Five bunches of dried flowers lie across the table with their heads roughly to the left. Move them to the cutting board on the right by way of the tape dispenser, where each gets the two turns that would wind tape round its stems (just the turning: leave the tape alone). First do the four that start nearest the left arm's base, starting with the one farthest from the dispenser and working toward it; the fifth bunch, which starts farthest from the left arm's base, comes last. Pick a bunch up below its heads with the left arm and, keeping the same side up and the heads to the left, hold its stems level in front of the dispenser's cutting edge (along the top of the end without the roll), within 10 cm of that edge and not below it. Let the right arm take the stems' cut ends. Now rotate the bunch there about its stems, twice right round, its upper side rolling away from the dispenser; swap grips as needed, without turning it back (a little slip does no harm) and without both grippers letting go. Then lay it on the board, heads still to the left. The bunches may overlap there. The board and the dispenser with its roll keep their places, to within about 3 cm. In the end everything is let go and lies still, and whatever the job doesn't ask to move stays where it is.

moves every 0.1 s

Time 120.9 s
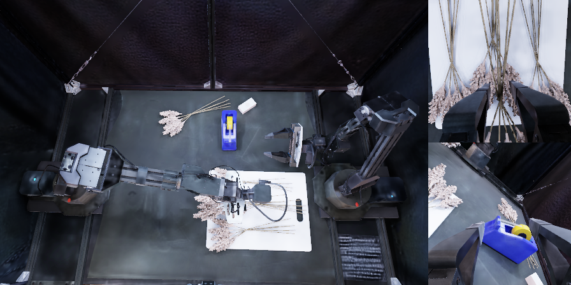C570 R542709321400498500501438578054 L525715271540592495499495400022

R502501495444498499500 L558516444
R502501496444499499500 L555524450
R502501496444499499500 L539531466500501498490
R501501496444499499500 L524533479
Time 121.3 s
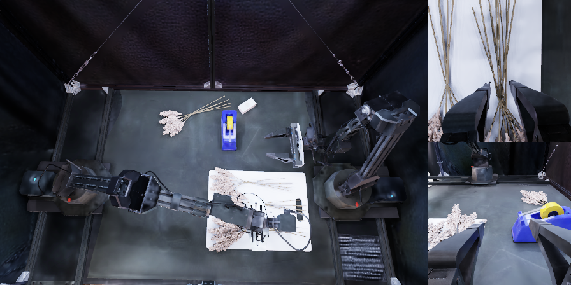C570 R543709321400498501501507600054 L541729255538592494497495400022

R501502497444499499500 L515524490499500497490
R501502498445499499500 L512515498499499496490
R502502498453499499500 L510502501499499496490
R501502497462499499500 L506497502500499497490
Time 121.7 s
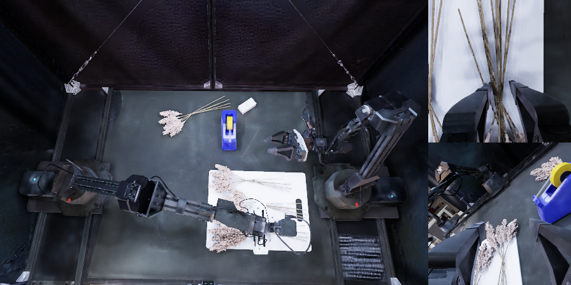C570 R544709321400500502501568574054 L543735252540592493496494400022

R501503497475499499500 L504496503500499498517
R500502497484499499500 L504494504500499498517
R500502497492499499500 L503495504500499499514
R500502496 L502495505
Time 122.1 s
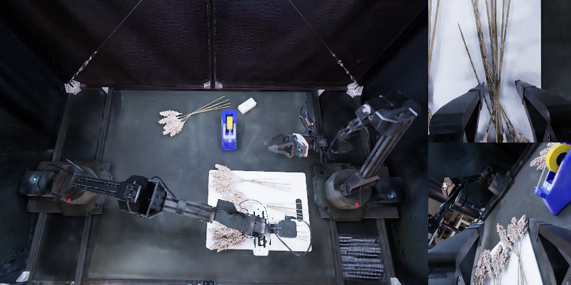C570 R544709321400501502502581558054 L544735252540591493496494400037

R500501497 L503495505
R499501496 L503496505
R499501497 L503495505
R499501496 L503496503
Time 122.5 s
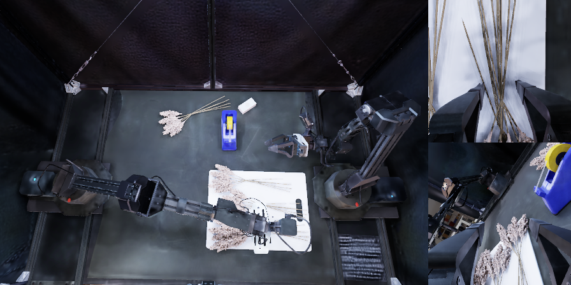C570 R544709321400501502502582558054 L544735253540591494497494400038

R499501497 L502496500
R499501498 L501496498
R499500498 L500499497
L499500497
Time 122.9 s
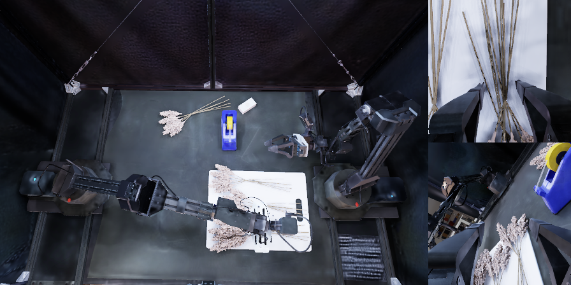C570 R544709321400501502502581558054 L544735254541591494497494400038

L500499497
L499499497
hold
hold
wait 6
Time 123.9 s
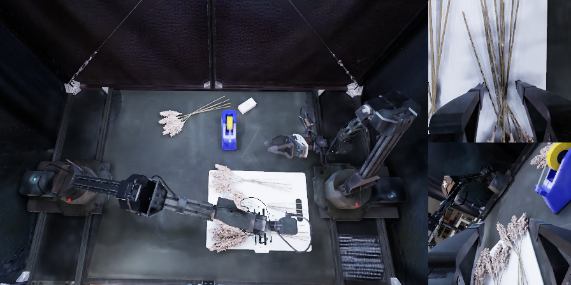C570 R544709321400501501502581558054 L544735254541591494497494400038

hold
L501498500
hold
L500493500
L498489500
L497475501
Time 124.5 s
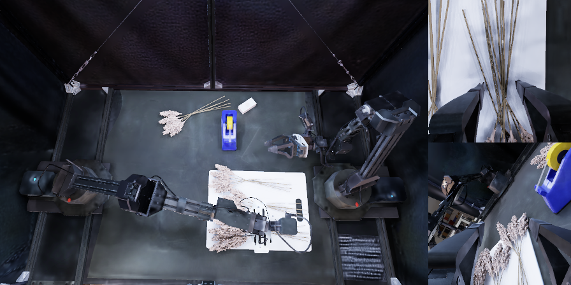C570 R544709321400501501502581558054 L544735253540591494497494400038

L496464502
L489462520500500499505
L483464539500500500505
L473471563500498500500
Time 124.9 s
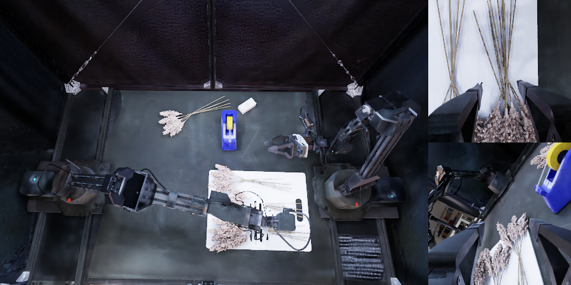C570 R544709321400501501502581558054 L538721259540591493495495400042

L466482585500495501500
L460490592500493504500
L457495590501492506500
L455499585501490509500
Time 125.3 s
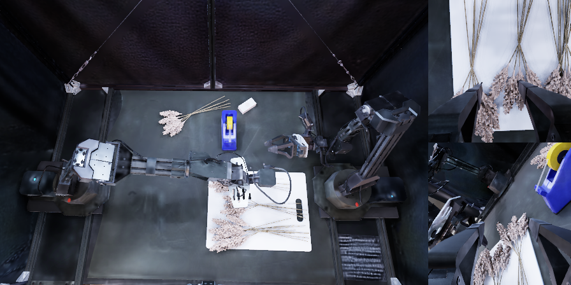C570 R544709321400501501502581558054 L526717285537593497502495400042

L455502583501489510500
L454504584500488512500
L454505584500487513500
L453507585501486513500
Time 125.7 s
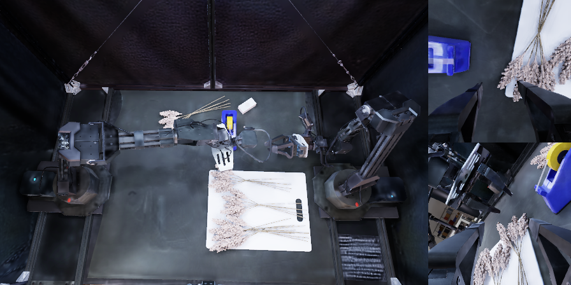C570 R544709321400501501502581558054 L508716317524597503519498402042

L452508584501487513500
L452510583501488513500
L452512584501489512500
L454517583500491510500
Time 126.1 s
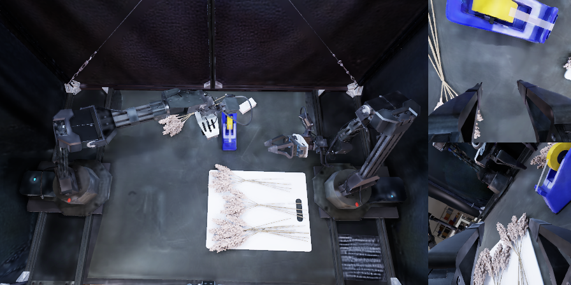C570 R544709321400501501502581558054 L494717342512599506531502405042

L455523583500492508500
L463536567499494506500
L472544552500496504500
L485545528
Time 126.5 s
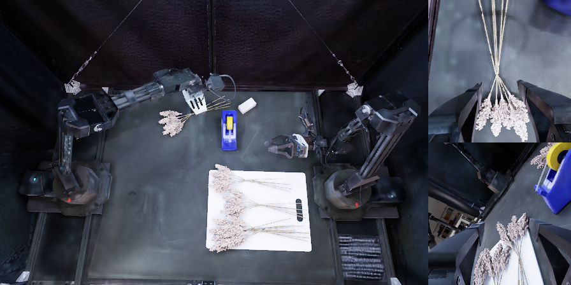C570 R544709321400501501502581558054 L480726367505599509538506408042

L492543511
L495530503498501502500
L495520501498501502500
L496515500498500502500
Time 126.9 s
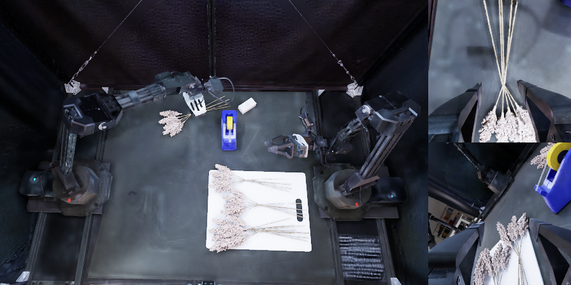C570 R544709321400501501502581558054 L480732369506599509538506408042

L495514500498500503500
L494513501498500503500
L496512500
L497508501
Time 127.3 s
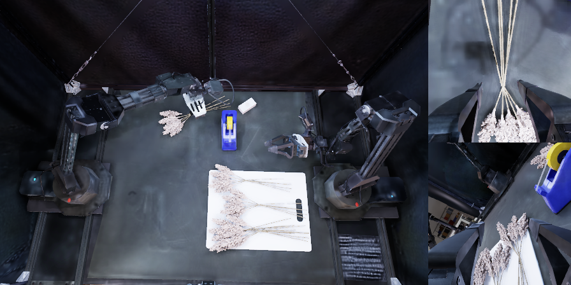C570 R544709321400501501502581558054 L479734369504600508537506407042

L497505502
L498502502
hold
hold
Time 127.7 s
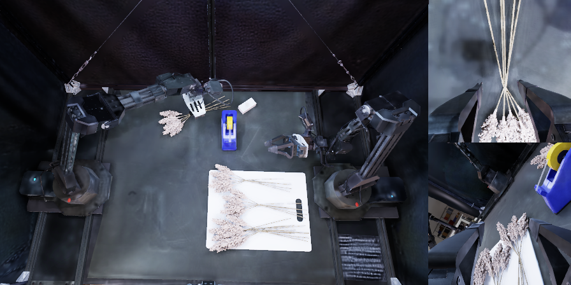C570 R544709321400501501502581558054 L478735369503600507537505407042

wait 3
L500501498
L499502495
L499505494
L500507493
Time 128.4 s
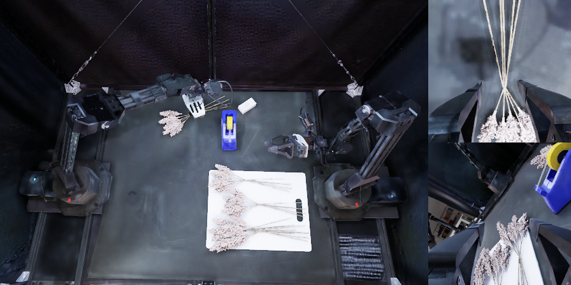C570 R544709321400501501502581558054 L478736368503600507537505407042

L500507494
L501508495
L501508495500499500495
L500509495500499500495
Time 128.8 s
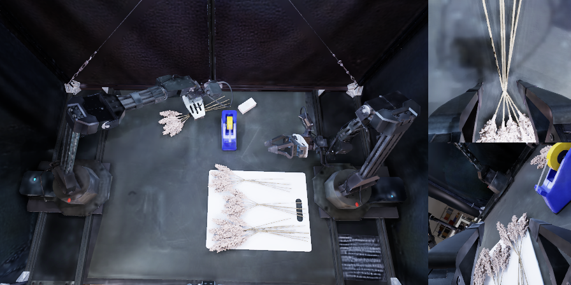C570 R544709321400501501502581558054 L478738368504600508538506408039

L500509495499500500495
L500508495
L499506496
L500505496
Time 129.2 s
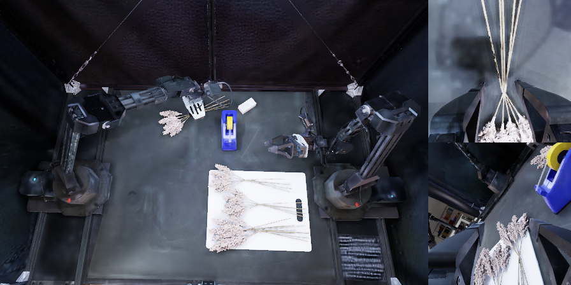C570 R544709321400501501502581558054 L478739368504600508538505408036

L500506496500500501464
L499506496500500501464
L498505497500500501479
L498505498500500501481
